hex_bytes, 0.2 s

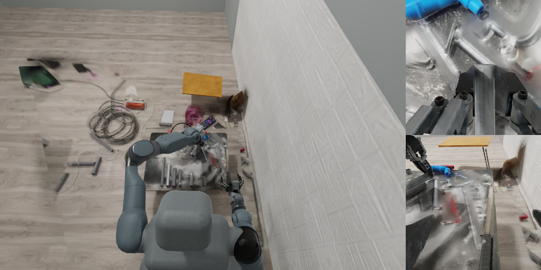R 178 1284 485, -12 32 94, 99 1 12, 101. L -4 1354 732, 17 94 30, 86 0 -50, 21. Camera 1403, 1 86 51, 100 -1 0

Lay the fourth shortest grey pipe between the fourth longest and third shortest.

8008008008008008000008008007FB800800800E8F
